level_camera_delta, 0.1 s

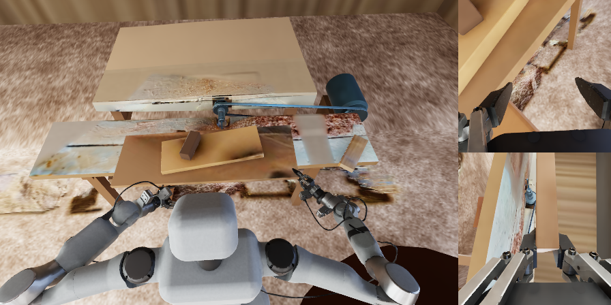R 311 1059 629, -58 7 81, -10 -99 1, 20. L -240 1103 532, 51 64 57, 65 15 -75, 80. Camera 1177, 0 82 57, 100 0 0

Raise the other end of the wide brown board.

R503519503501500505480 L542502495511517503499
